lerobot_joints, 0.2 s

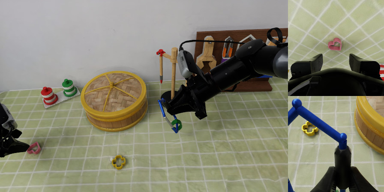R joints 13 118 -86 59 64 -101, 384 -30 132, -4 78 -63, 100 2 -3, 13. L joints 37 109 -64 -40 54 108, 350 403 64, 33 -37 -87, 74 67 0, 56. Camera 18 20 539, 71 4 -70, -1 -100 -7
{"right_j1.pos": 13.3, "right_j2.pos": 118.0, "right_j3.pos": -85.7, "right_j4.pos": 59.1, "right_j5.pos": 63.7, "right_j6.pos": -101.0, "right_grip.pos": 13, "left_j1.pos": 37.0, "left_j2.pos": 108.9, "left_j3.pos": -63.9, "left_j4.pos": -40.4, "left_j5.pos": 53.8, "left_j6.pos": 107.8, "left_grip.pos": 56}

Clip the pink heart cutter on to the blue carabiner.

{"right_j1.pos": 13.3, "right_j2.pos": 118.0, "right_j3.pos": -85.7, "right_j4.pos": 59.1, "right_j5.pos": 63.7, "right_j6.pos": -101.0, "right_grip.pos": 0, "left_j1.pos": 37.3, "left_j2.pos": 109.5, "left_j3.pos": -65.0, "left_j4.pos": -40.1, "left_j5.pos": 55.2, "left_j6.pos": 108.4, "left_grip.pos": 56}
